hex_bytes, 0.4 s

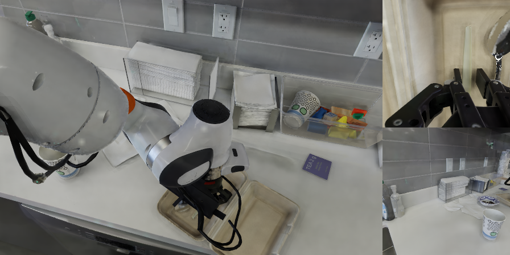R 40 717 364, 1 100 -1, -78 1 63, 27. Camera 735, 0 76 65, 100 0 0

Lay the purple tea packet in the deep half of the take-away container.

804807802800800800B37
